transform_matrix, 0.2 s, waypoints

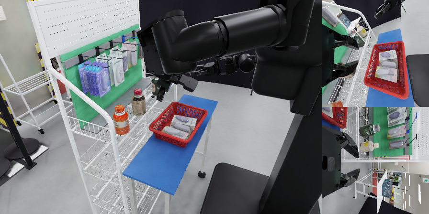R 413 -327 87, 96 0 -30, 0 -100 0, 56. L 425 40 101, 31 -46 -83, 7 88 -46, 45. Camera 50 872 618, 36 -76 -54, -91 -42 0
right matrix: 0.297 -0.001 0.955 0.413 0.004 -1.000 -0.002 -0.327 0.955 0.005 -0.297 0.087; gripper: 0.056
left matrix: -0.947 0.072 0.312 0.425 -0.085 0.882 -0.463 0.040 -0.309 -0.465 -0.830 0.101; gripper: 0.045

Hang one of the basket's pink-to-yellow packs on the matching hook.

right matrix: 0.298 0.000 0.954 0.413 0.004 -1.000 -0.001 -0.326 0.954 0.004 -0.298 0.087
left matrix: -0.969 0.033 0.245 0.412 -0.052 0.942 -0.333 0.042 -0.242 -0.335 -0.911 0.073
